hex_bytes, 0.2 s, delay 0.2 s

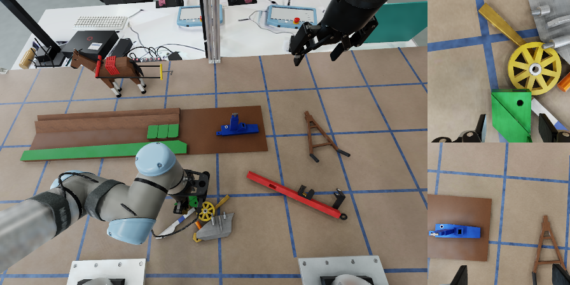R 232 334 367, -1 99 16, 99 -1 11, 88. L -114 656 80, 9 98 -15, -14 -13 -98, 60. Camera 696, -4 91 41, 100 5 0

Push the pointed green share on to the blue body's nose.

800800800800800800000800801822800800800533
